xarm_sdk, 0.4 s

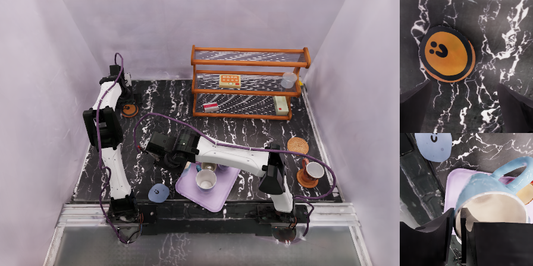R 120 115 181, 16 37 -92, 93 -37 1, 6. L 521 378 67, 44 6 -90, 15 -99 1, 90. Camera -185 0 942, 52 3 -85, 0 -100 -3
right.set_servo_cartesian([120.4, 115.4, 180.6, 179.3, -23.7, 68.7])
right.set_gripper_position(58)
left.set_servo_cartesian([521.4, 378.2, 67.3, 179.1, -26.5, 9.1])
left.set_gripper_position(849)

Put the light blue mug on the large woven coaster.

right.set_servo_cartesian([117.7, 108.0, 241.0, 179.1, -23.1, 68.6])
right.set_gripper_position(0)
left.set_servo_cartesian([519.0, 331.8, 106.8, 179.2, -38.2, 9.9])
left.set_gripper_position(850)
